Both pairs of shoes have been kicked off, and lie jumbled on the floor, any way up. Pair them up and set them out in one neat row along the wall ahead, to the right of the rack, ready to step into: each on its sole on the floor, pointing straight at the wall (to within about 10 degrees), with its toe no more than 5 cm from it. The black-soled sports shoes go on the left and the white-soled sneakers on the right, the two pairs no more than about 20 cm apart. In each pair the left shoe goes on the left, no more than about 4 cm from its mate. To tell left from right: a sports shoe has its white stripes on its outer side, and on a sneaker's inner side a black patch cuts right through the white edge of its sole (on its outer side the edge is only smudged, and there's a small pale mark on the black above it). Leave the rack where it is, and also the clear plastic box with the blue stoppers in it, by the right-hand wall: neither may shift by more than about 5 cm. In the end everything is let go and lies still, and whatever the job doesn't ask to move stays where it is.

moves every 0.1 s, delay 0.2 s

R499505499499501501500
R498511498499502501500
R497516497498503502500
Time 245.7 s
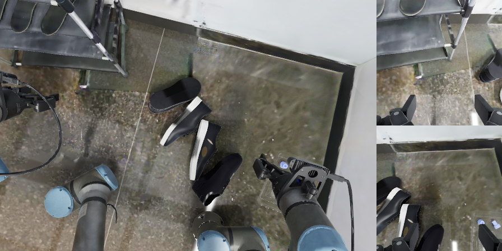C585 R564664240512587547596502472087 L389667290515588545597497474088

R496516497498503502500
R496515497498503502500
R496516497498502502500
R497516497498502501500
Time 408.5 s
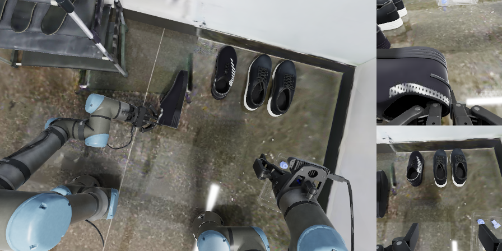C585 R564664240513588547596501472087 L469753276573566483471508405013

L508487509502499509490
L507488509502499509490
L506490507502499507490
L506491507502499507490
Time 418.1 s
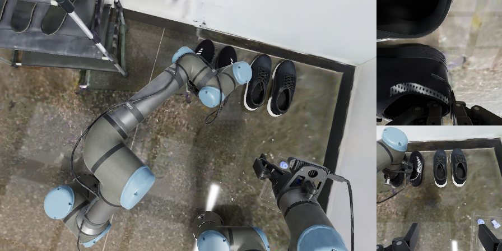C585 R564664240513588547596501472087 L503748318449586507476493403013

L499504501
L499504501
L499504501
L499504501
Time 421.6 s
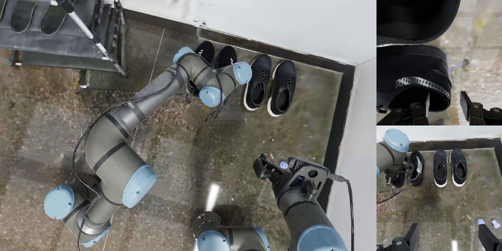C585 R564664240513588547596501472087 L504749318449586507476493403051

L503487494
L501486493
L502483493
L501486495
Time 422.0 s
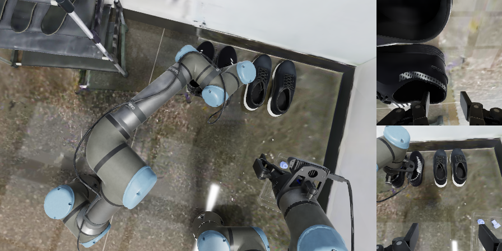C585 R564664240513588547596501472087 L506744317448585507476493403051

L499487494
L496488493
L494486490
L494487489
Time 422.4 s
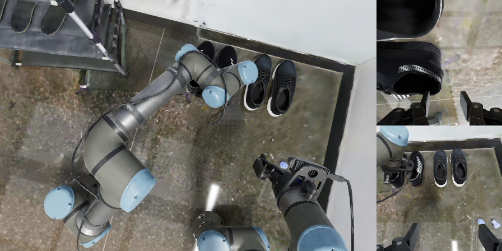C585 R564664240513588547596501472087 L505740315449586507476493403051

L494487490
L495489491
L494489491
L493490490
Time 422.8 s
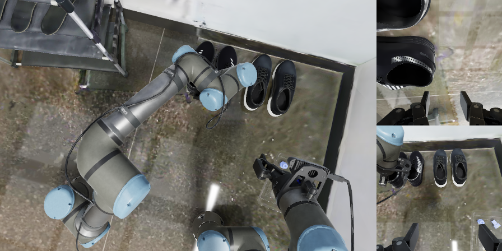C585 R564664240513588547596501472087 L503735312449586507476493403051

L492489489
L492489489
L492489489
L491489490
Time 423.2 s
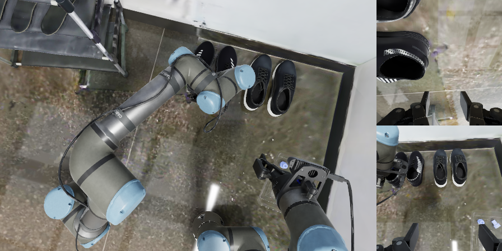C585 R564664240513588547596501472087 L501732309449585507476493403051

L492490490
L492489490
L492490490
L492489490
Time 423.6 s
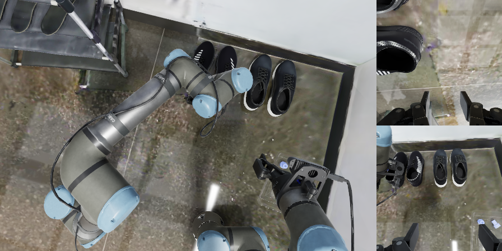C585 R564664240513588547596501472087 L498728305449585507476493403051

L492490489
L492489489
L491489489
L492490490
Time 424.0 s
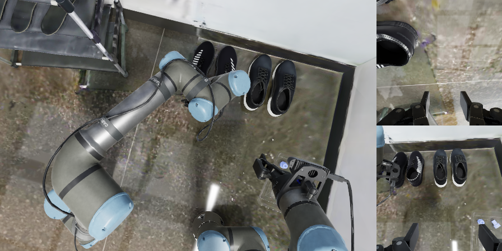C585 R564664240513588547596501472087 L495725302449586507476493403051

L492490489
L492490489
L491489489
L491490489
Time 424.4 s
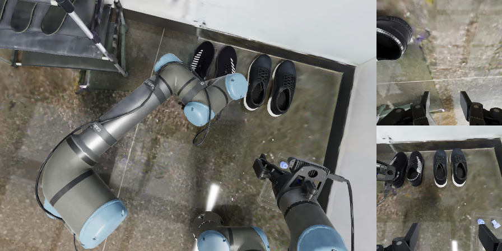C585 R564664240513588547596501472087 L492721298449586507476493403051

L491490489
L491490489
L492490490
L492490490
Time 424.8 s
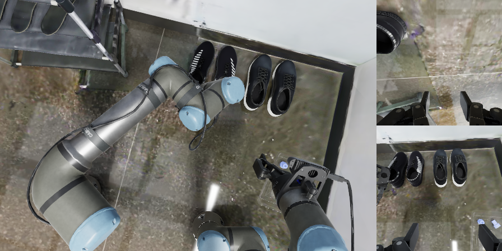C585 R564664240513588547596501472087 L488717295449586507476493403051

L491490489
L491490489
L491490489
L491490489
